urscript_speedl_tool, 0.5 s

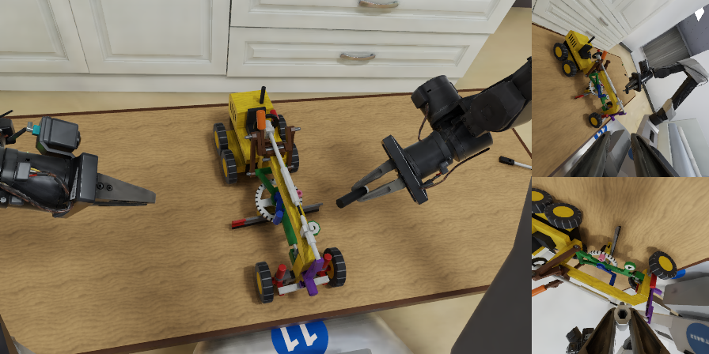R 214 538 364, -81 52 -28, 51 37 -78, 15. L -95 430 261, 87 47 17, 50 -82 -28, 25. Camera 992, 10 81 57, 99 -12 0

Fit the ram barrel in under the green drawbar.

speedl(in_tool([0.043, 0.028, 0.062, 0.02, 0.40, 0.53]), a=5) # right
rq_move(255) # right
speedl(in_tool([0.000, 0.000, 0.000, 0.00, 0.00, 0.00]), a=5) # left
rq_move(186) # left
